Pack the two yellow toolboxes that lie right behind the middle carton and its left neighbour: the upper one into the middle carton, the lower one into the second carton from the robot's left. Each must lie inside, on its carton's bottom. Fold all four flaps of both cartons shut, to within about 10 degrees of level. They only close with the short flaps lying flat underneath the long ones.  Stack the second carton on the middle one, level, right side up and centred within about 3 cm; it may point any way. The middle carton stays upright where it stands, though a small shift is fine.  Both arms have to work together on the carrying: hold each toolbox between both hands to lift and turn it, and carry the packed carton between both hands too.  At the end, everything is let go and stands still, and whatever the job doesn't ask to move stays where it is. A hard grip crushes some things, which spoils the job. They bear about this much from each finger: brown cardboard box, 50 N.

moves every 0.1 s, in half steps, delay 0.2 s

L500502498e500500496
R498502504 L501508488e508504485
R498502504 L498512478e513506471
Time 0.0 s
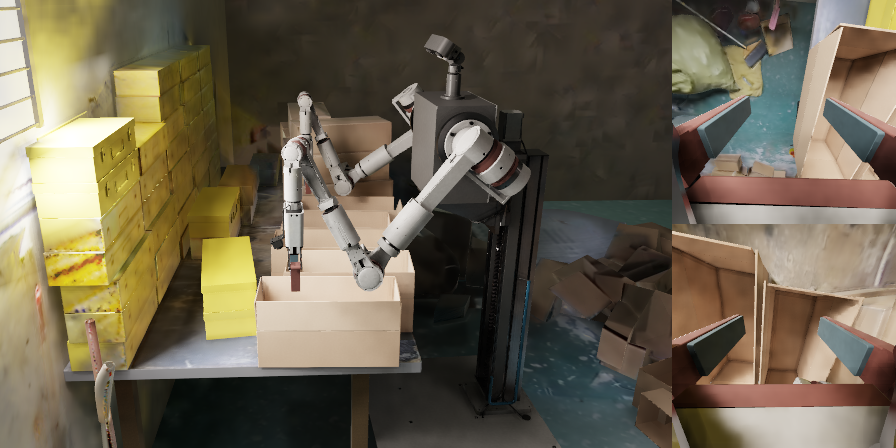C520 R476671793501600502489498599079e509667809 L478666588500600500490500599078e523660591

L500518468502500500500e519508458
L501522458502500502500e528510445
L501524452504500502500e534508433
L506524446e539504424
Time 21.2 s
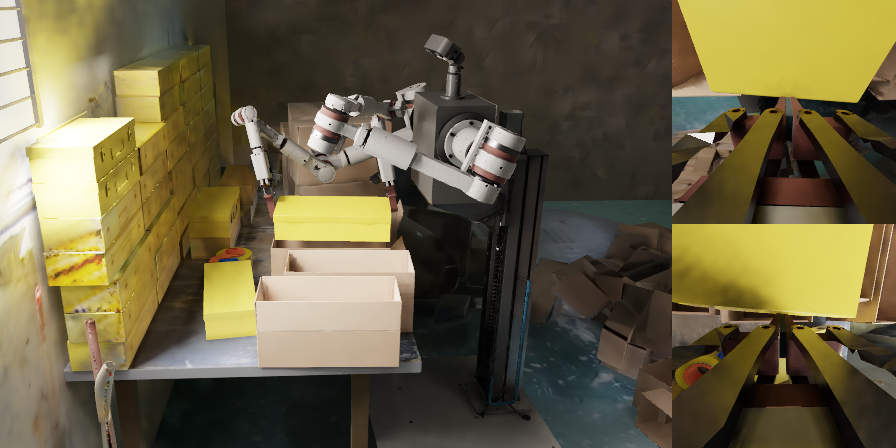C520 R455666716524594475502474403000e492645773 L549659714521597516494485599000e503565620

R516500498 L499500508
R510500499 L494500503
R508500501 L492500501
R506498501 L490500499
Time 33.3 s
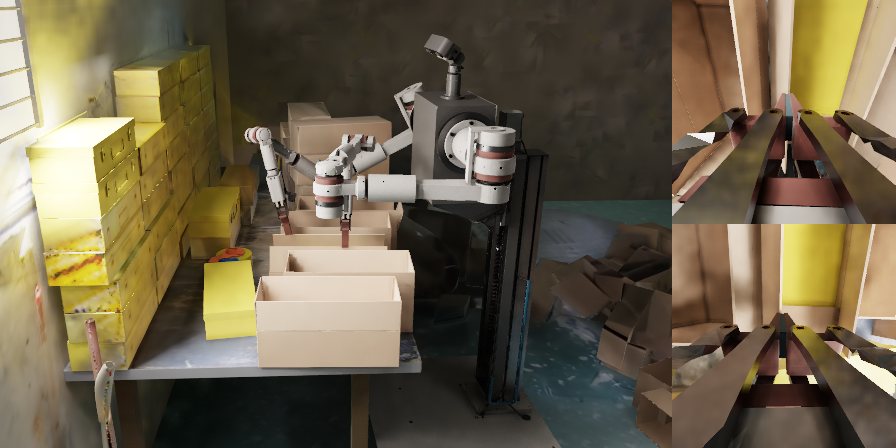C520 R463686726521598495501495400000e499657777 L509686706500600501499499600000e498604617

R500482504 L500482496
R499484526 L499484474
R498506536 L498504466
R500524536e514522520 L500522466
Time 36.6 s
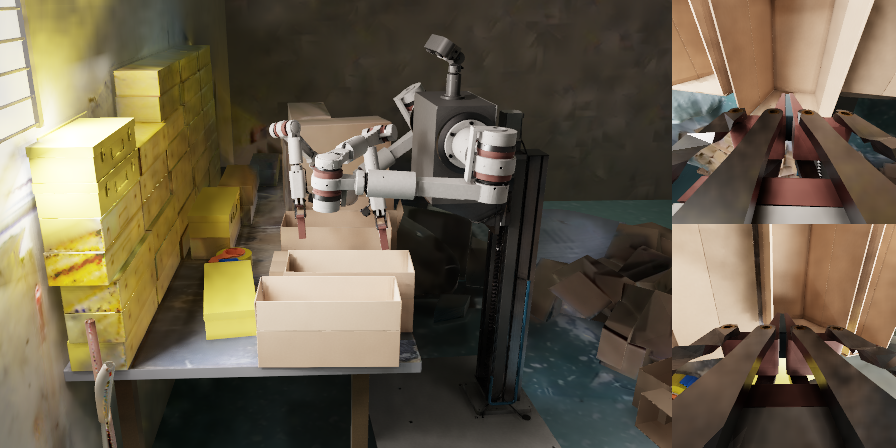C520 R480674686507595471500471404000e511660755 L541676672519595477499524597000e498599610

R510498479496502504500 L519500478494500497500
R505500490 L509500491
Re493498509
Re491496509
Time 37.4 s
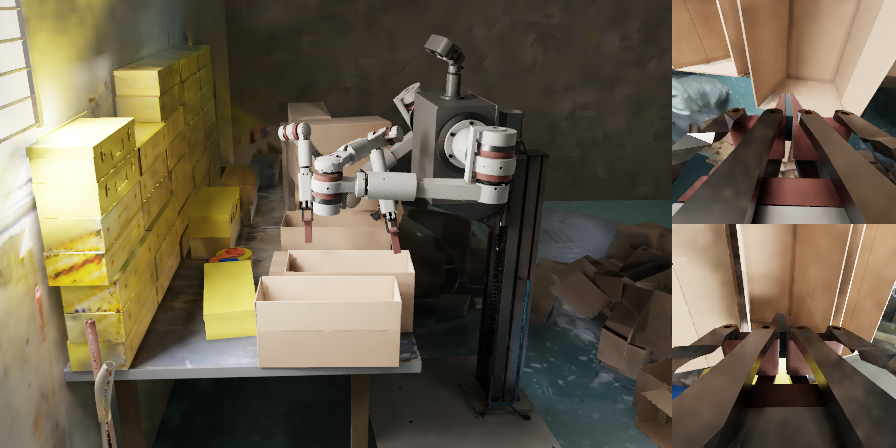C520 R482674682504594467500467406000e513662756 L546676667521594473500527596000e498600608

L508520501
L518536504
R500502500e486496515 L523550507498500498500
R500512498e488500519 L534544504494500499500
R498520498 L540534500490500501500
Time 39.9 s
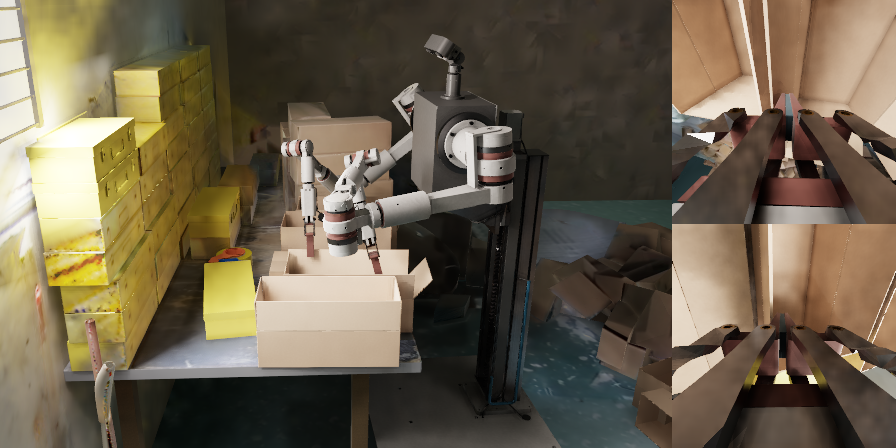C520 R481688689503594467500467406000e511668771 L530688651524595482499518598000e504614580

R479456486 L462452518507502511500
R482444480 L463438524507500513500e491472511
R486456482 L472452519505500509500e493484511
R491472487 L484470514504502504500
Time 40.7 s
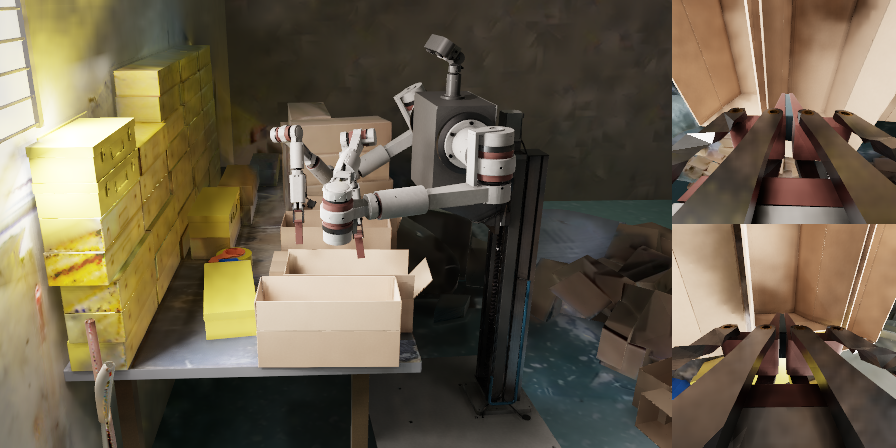C520 R475676685503594467500467406000e504659766 L520675657514598490500511599000e503608579

hold
hold
hold
R491500507500504500500 L488500497500504502500
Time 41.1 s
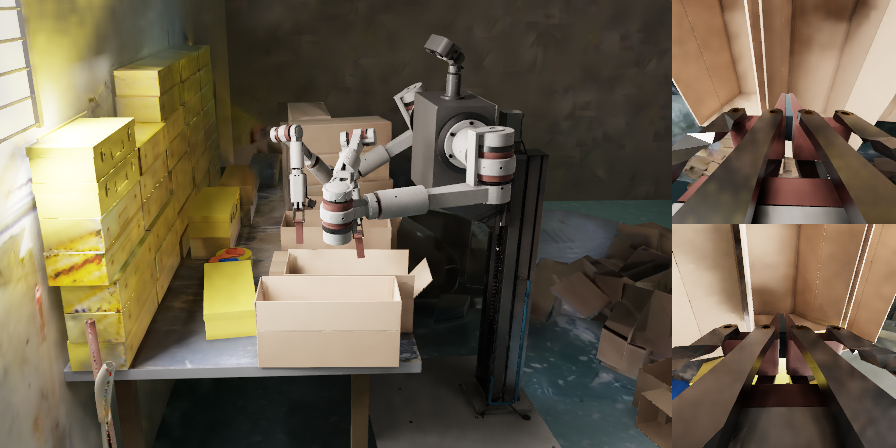C520 R475675684503594467500467406000e504659767 L520675657514598490500511599000e504607579

R483502512500508498500 L476500495502510502500
R467504527500520498500 L453500489502520502500
R451506539500530498500 L432502482502528502500
R434508553500538498500 L406502478502538504500
R421508562502546496500 L386502473504546504500
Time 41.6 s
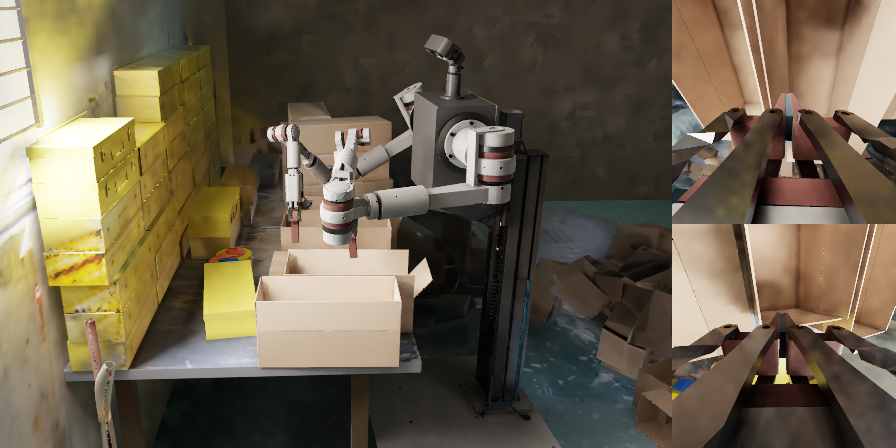C520 R469676690500594467486467406000e503659770 L511674655511599489516509598000e504607578

R414510567500550496500 L378502472504548504500
R412510569500552496500e500506522 L377502470504550504500
R413510573500552496500e498502516 L375502468506550503500
R414508569498550496500 L375502468506550503500
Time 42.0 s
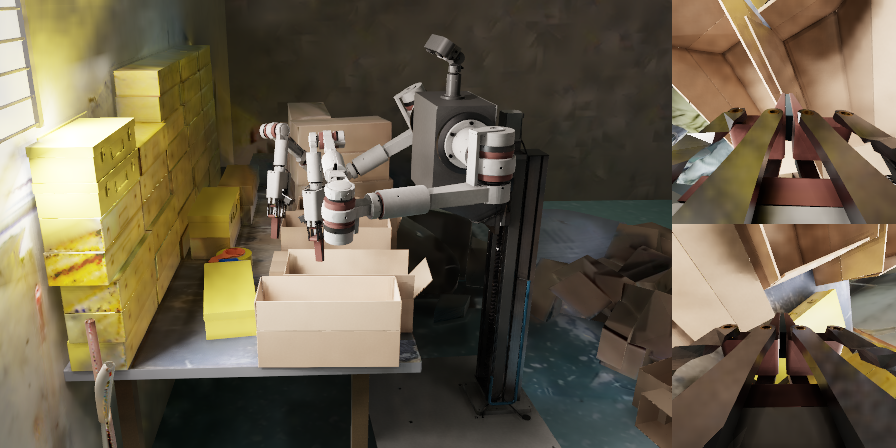C520 R450678704490595470452469418000e502659776 L484675649503599489553508585000e505605575

R414510569498550496500 L377502470506550503500
R414510571498552498500 L375500470506550503500
R416512567498550498500 L380504471504548502500
R421516564498546496500 L384508473504544500500
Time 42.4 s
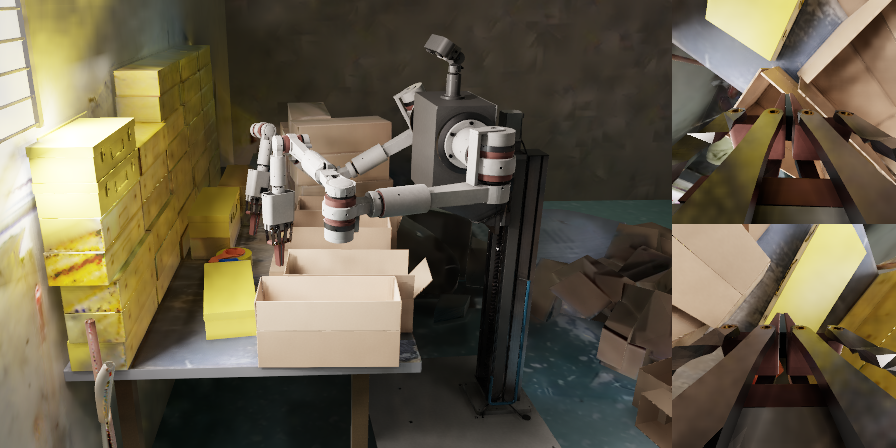C520 R431681719482595474423470444000e500658780 L457675642498600494582505557000e504604575

R434528553498538498500 L406524478504536498500
R449540541498530500500e506508499 L426536482504528500500
R469554525498518498500e517518494 L455552489502516500500
R484566514498510498500 L477564493502508498500
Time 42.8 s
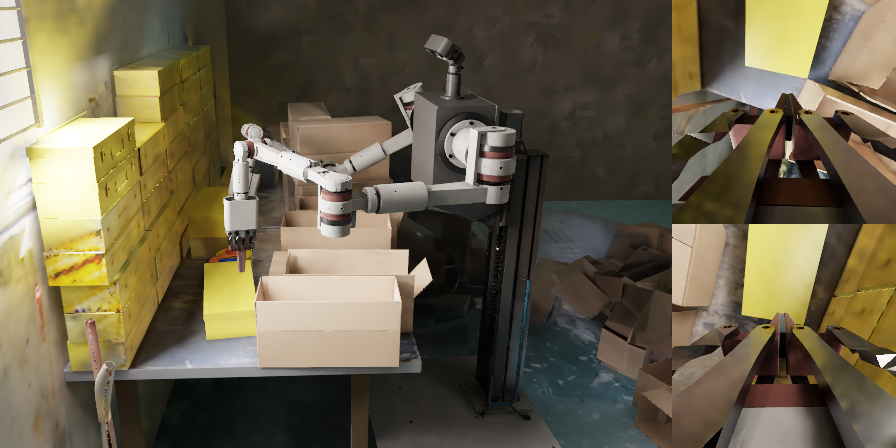C520 R415686731475595480409470471000e499658782 L435679637495600497595505529000e503604580

R495562506 L490562497
R502556502 L500556500
R502538502 L502538498
R502524500 L502524498
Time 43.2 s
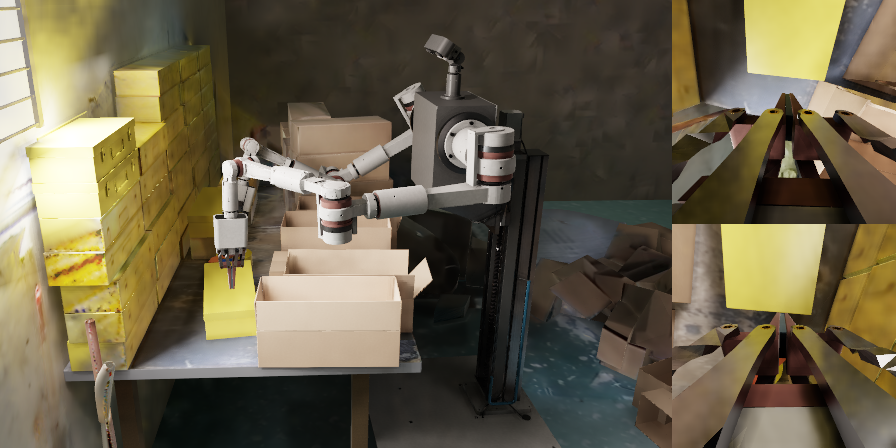C520 R413698732475595479408470476000e503661782 L432691636496600499596504526000e503609583

R500512500 L500512500
hold
hold
hold
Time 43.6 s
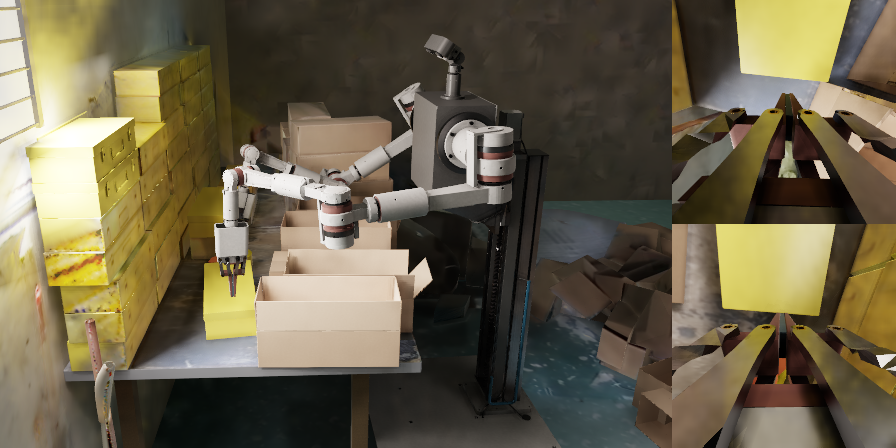C520 R413701732475595479408470476000e504663783 L432695636497600499596503526000e503611583

R500510502496500500500 L500510502
R500522504492498497500 L498522502498500502500
R499542510486496496500 L496542504498502504500
R495556511482496496500 L495556506
R499562508489498495500 L500560504
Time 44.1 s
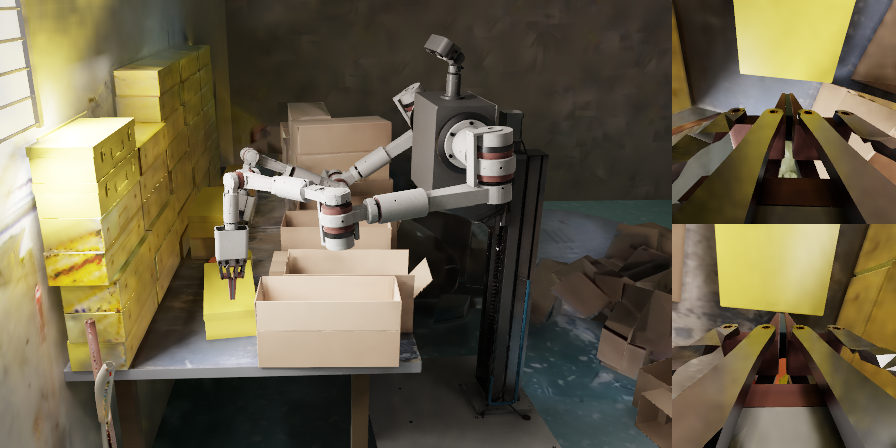C520 R413705732476594476408470475000e505664784 L431698636495600498597505526000e503613584

R502560502494498497500 L500558504
R502544496 L499546506
R503532492 L501532510
R504516486 L498516514
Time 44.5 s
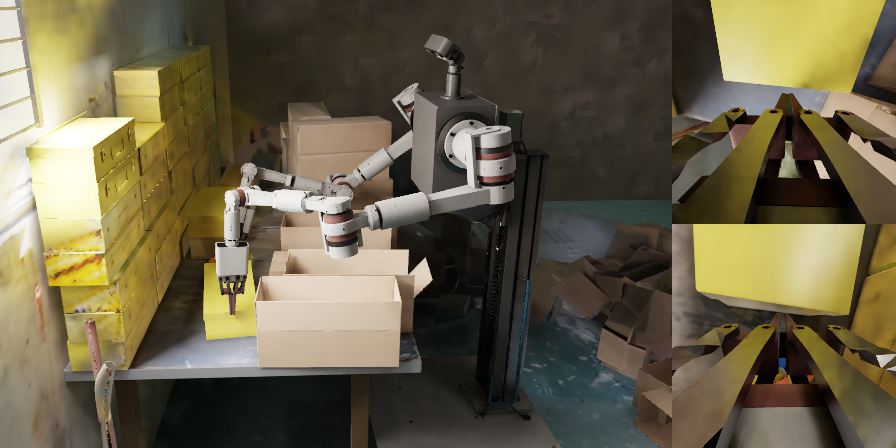C520 R413718733479592468408470475000e509668786 L430711638495600498597505525000e503618587

R504504482 L498506518
R504502480 L496500518
R504500482 L496500518
R502498486 L498500514
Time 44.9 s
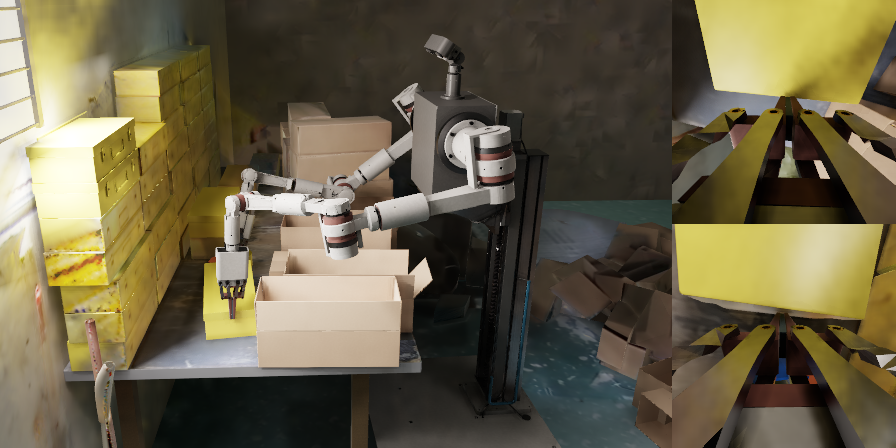C520 R412720732478592468408470476000e509669786 L430714639495600496597506525000e503620591

R501500488 L499498512
R503496490 L497496510
R503492492 L499492508
R501484492 L499484508
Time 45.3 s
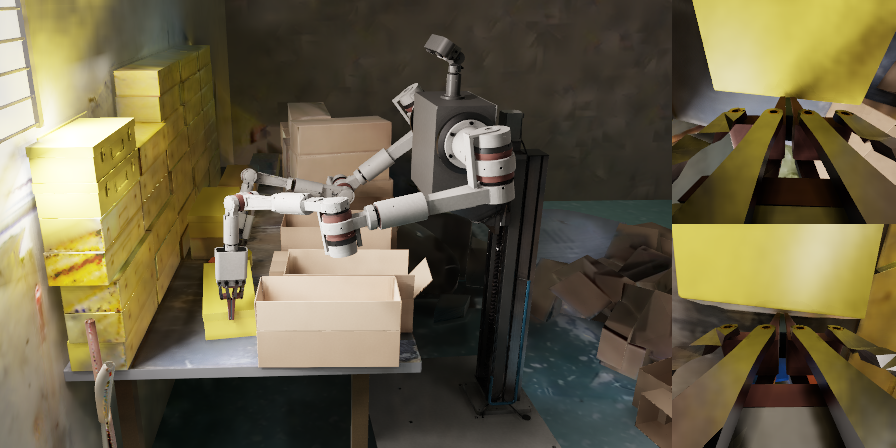C520 R412720731478593469407470477000e509668785 L429714639495600494597506525000e503620592

R499476492 L497476508
R497458492 L495458506
R497440492498500504500 L493442505
R495420491497500506500 L493422507
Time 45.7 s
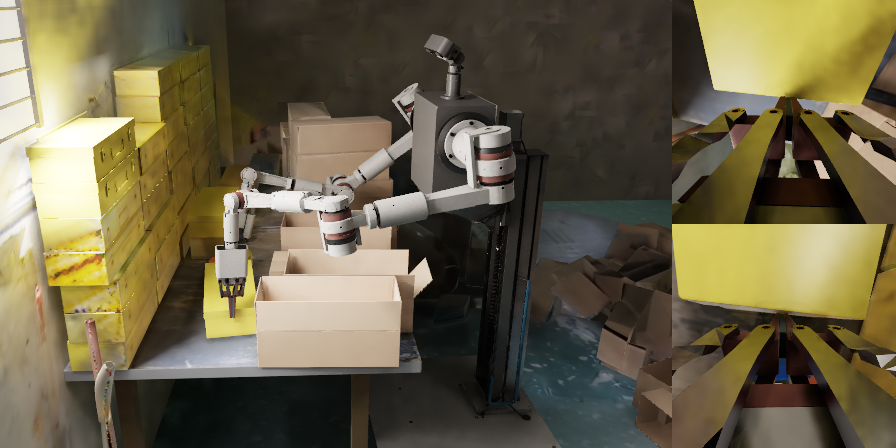C520 R414718732480593470407473477000e508667785 L430710639496600495597505525000e502617592

R495406491497498506500 L493408505
R493396491497498508500 L491398507504498504500
R495392491497498508500 L493394507
R495392491497498508500 L493394505
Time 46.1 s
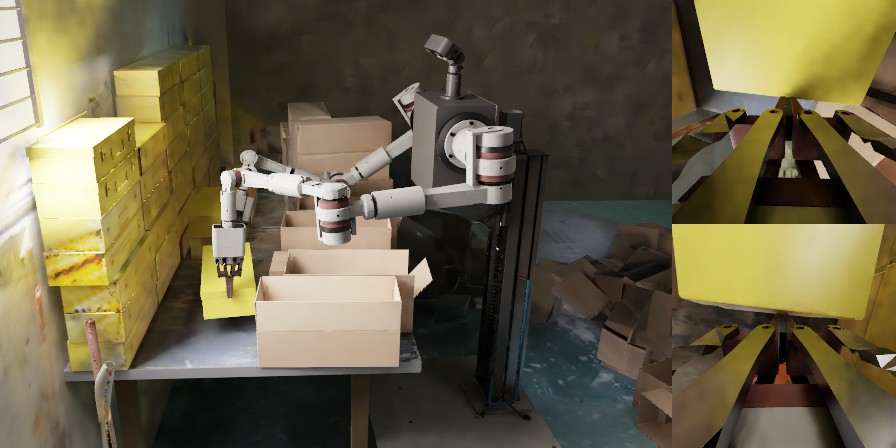C520 R413702731477592469408469477000e505664784 L429694639496600495597505525000e501610590

R495390491497500510500 L491392507
R495402491497500508500 L491404507
R495414491499498506500 L493416507
R499440492 L497442508
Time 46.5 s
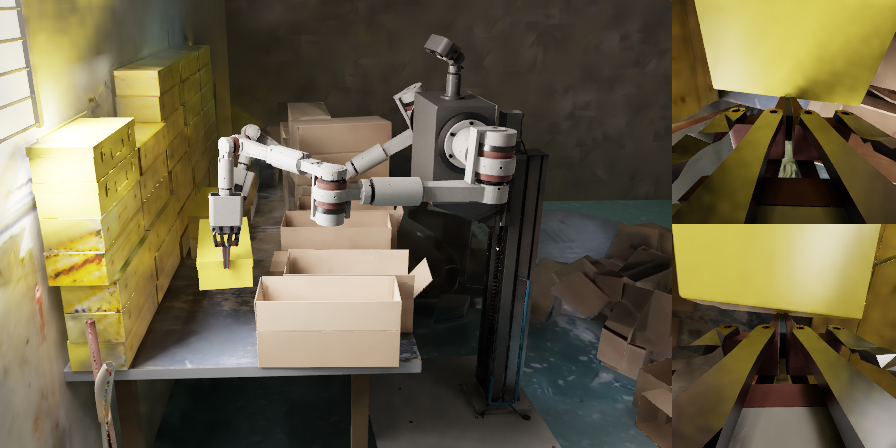C520 R411677731471590468409464479000e499657783 L428670639495600495596506526000e500598589

R499462492498498504500 L497464508
R501482492 L497482508
R501492494e503500488 L497494508
R501496492e503500488 L501498506
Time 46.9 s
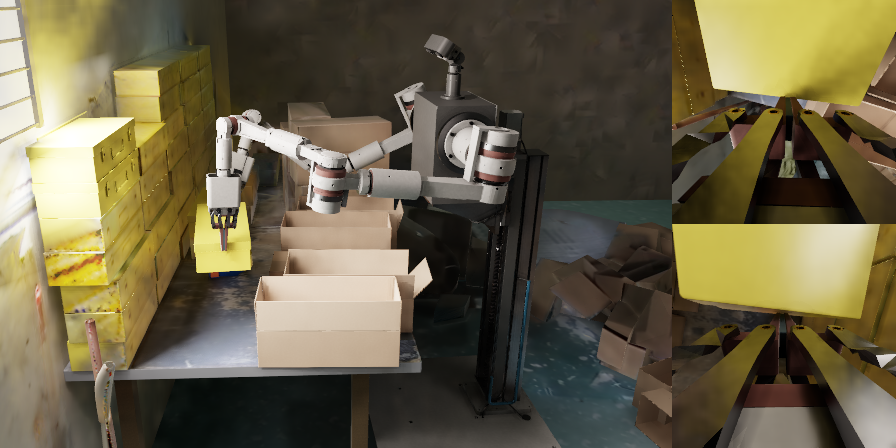C520 R411668731469590468410462479000e496653782 L427661638495600495596506526000e500592590

R503496490 L501498506
R503498492 L499498508
R501498492 L499498506
R501498492 L499498506
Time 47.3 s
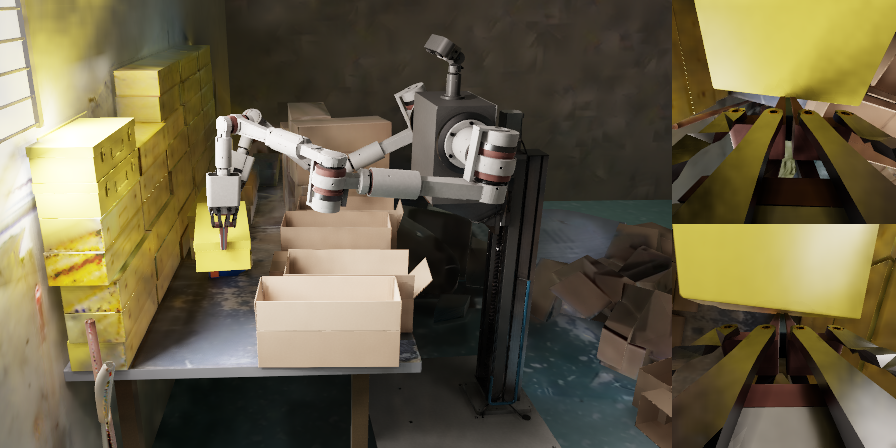C520 R411668731469590468410462479000e496653781 L427661638495600495596506526000e500592590

R503498492 L499498508
R503496494 L499498508
R503496494 L501498506
R503498492 L501498506
R501498492 L499498508
R501496492 L499498508
R503496494 L499498506
R505498494500496500500 L509498509
R505498494500494500500 L517498512502496500500
R508496497498488500500 L534498518500490502500
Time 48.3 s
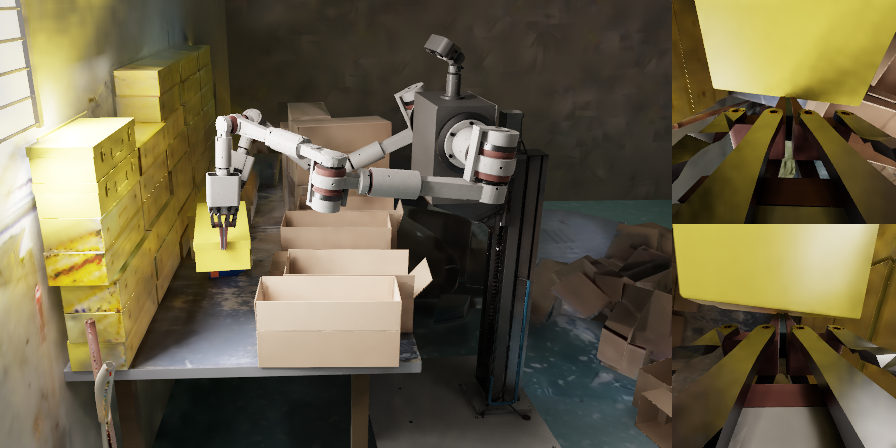C520 R411668731470590468410462478000e496653782 L428661639495600495596506527000e500592589

R514496498498484500500 L550498522498486502500
R518498500500482500500 L567498528498484502500
R522498500500478500500 L581498533498480504500
R524496499498474500500 L591498536496478504500
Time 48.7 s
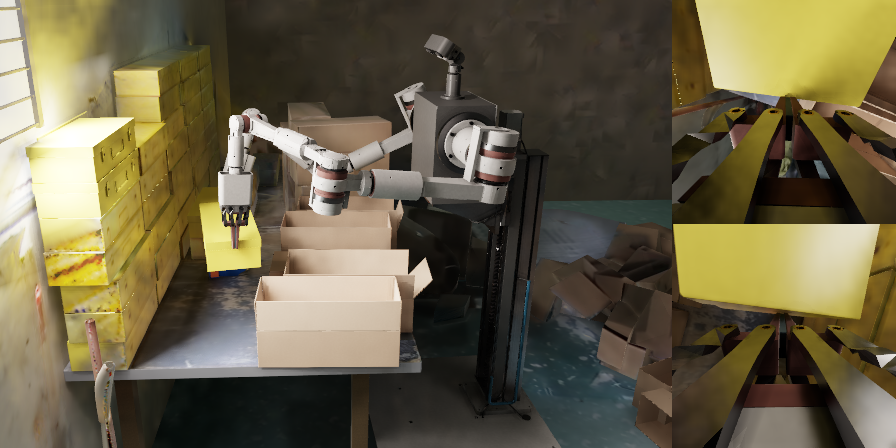C520 R413668732473590466412462471000e496653783 L436661641494600492593508535000e501592586

R527496497498474500500e500500496 L597496537496476504500
R529498491500472500500e501498492 L600496541496476504500
R534498484500470498500 L602496541494474501500
R536496480500470498500 L608496542494474501500
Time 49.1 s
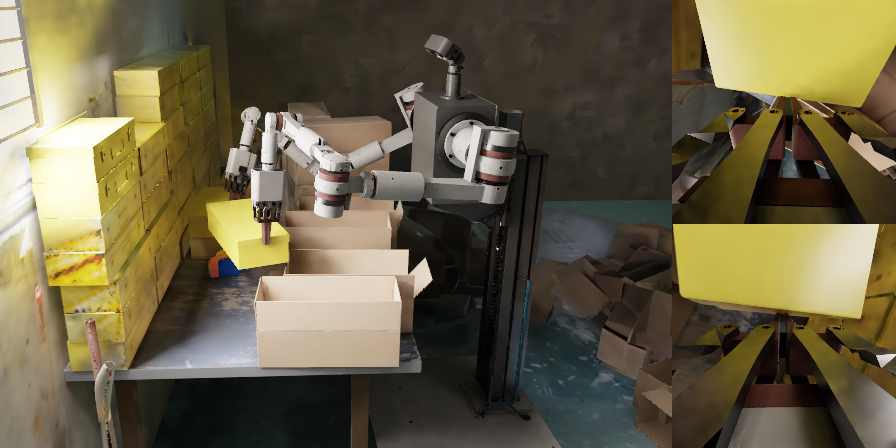C520 R418668733480590461420462453000e495653785 L461661649495599486584512553000e501592584

R539496476498468498500 L610496544494474503500
R544498469498468498500 L610496542494472503500
R546498463500468500500 L608496540494470501500e493476546
R552498451500466500500 L609496536492470501500e493472549
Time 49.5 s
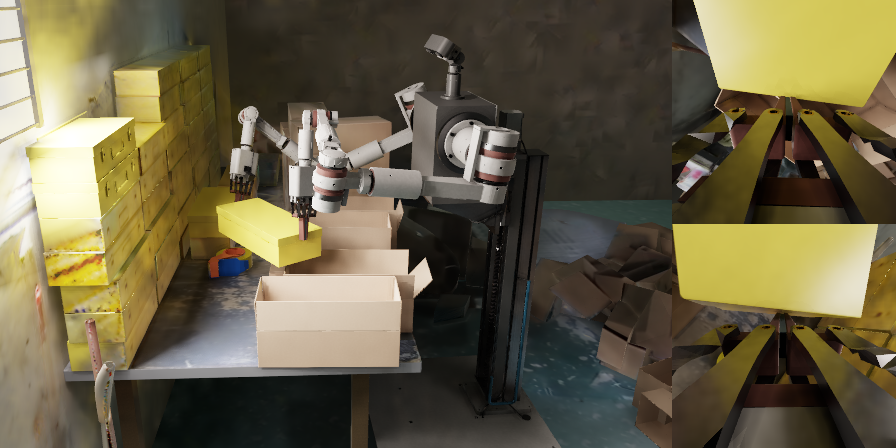C520 R425668729491590458433463436000e494651784 L486661657497598479571517569000e500590590

R556498444500466498500 L609496532492470501500
R562498434502464498500e505494450 L612496528492470499500
R564498429500464498500e508494445 L610496526492468499500
R574498416500462498500 L610498524492468499500
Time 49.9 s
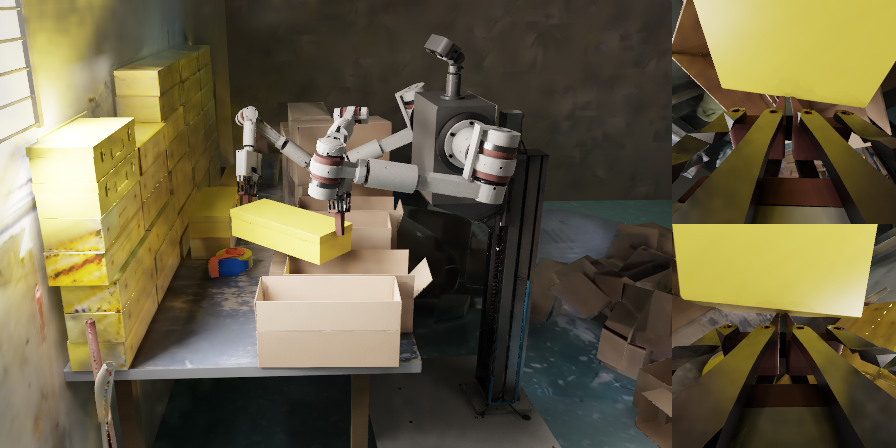C520 R433667720500590457448463423000e494650780 L508660663503596473555521581000e499587599

R578496410502462498500 L612498520492466499500
R583498403500462498500 L609496514492466497500
R586498399500462498500 L603496511492468497500
R588494397500462500500 L596498509492468497500e504476535
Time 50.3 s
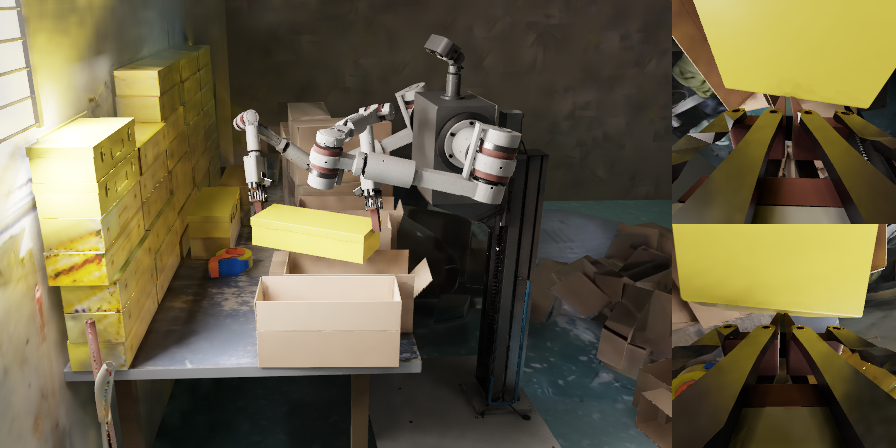C520 R449666700513591460474464410000e496647766 L538660669515594469530526592000e498584612

R588496399502464500500 L590498506492468497500e505476529
R576494416502470500500 L568498501494474497500
R566496431500476500500 L552498502496480498500
R547498455500484498500 L532500502496486500500
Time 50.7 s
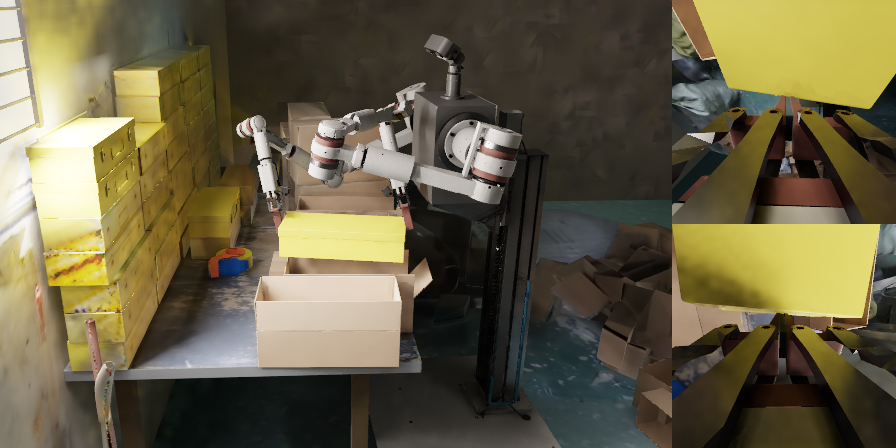C520 R465667679522592467497467406000e499644754 L559658671526591469510529595000e499581618

R535496472500488498500 L516500500498492502500
R522498486500494500500
R513498495
R510500499e495498506 L494500499
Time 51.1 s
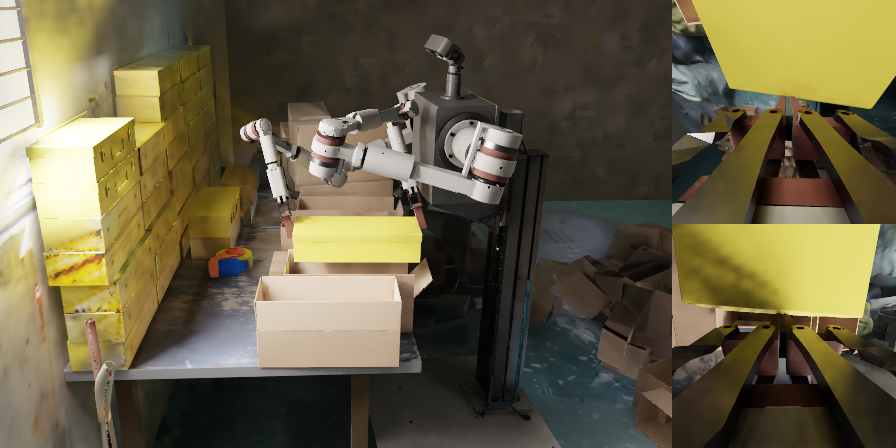C520 R471667672524592468504466406000e501642748 L565658671529591470504531595000e499580620

R508498499e493498505 L494500499
R508498503 L492500499
R508498501 L492502499
R508498501 L494502501
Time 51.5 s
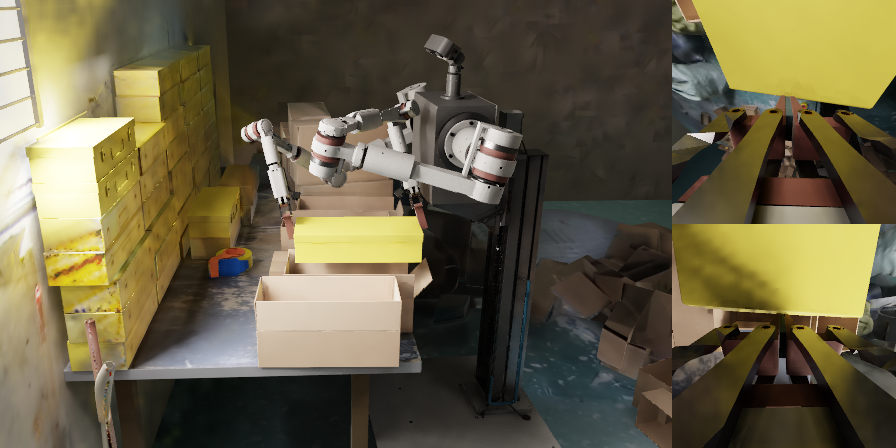C520 R471667672524592468503466406000e501642749 L565658671529591470504531595000e499580620

R508498501 L494500501
R508498499 L492500499
R508500499 L492500499
R508500499 L494500499
R508498501 L494500499
R508498501 L492500499
R508504499 L492504499
R510508499 L494510499
R510520501500498496500 L494518497498500500500
R512530501 L494524495
R510538501498498496500 L494532497
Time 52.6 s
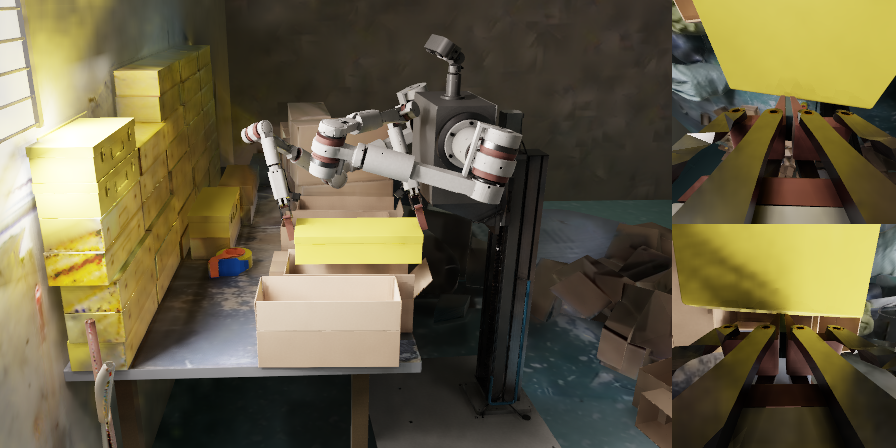C520 R471669672524592468503466406000e502644749 L565660671530590469505531595000e499582620

R510544501 L492536497
R508548503501498494500 L492538497
R508548501501496494500e502514514 L492540499500500500500
R504544500e500512516 L488540499
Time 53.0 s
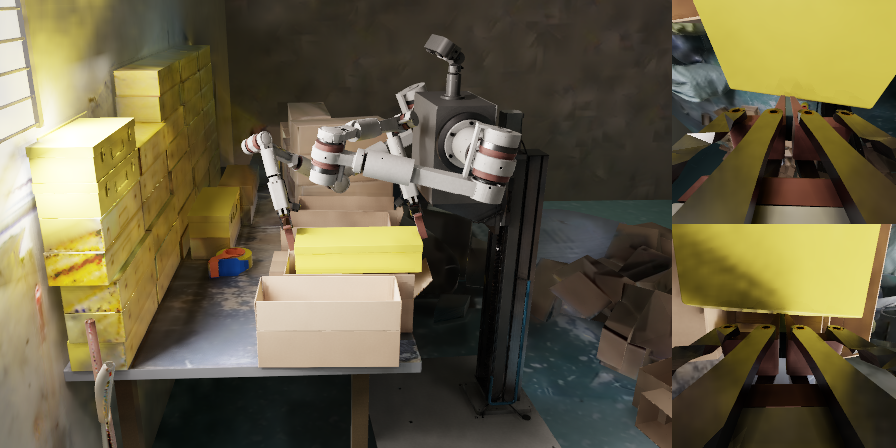C520 R471678672526591468502466406000e503648751 L565667670530590469505531595000e499586620

R500540502 L484540498500498504500
R494530501 L480538498497498508500
R488524501500498502500 L476536499497498508500
R488522501 L474538499499498508500e498526498
